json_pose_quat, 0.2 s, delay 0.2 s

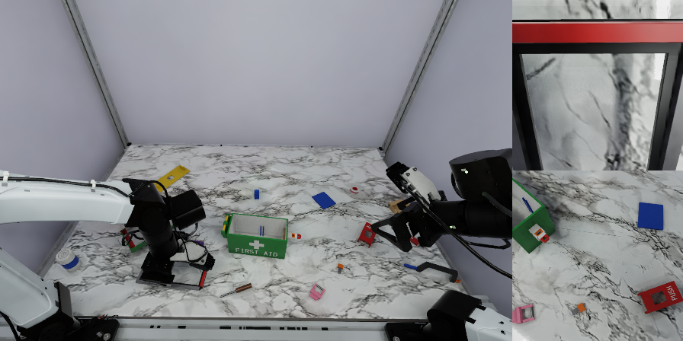R 162 -285 237, 58 43 -69, 60 -80 0, 95. L 138 200 54, 1 0 -100, -99 10 -1, 77. Camera -175 -1 643, 76 0 -65, 1 -100 1
{"right": {"position": [0.162, -0.285, 0.237], "rotation": [0.125, -0.874, -0.288, -0.371], "gripper": 0.095}, "left": {"position": [0.138, 0.200, 0.054], "rotation": [0.002, -0.669, 0.743, -0.002], "gripper": 0.077}}

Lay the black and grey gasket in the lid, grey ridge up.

{"left": {"position": [0.132, 0.195, 0.065], "rotation": [0.003, -0.513, 0.859, 0.001], "gripper": 0.036}}
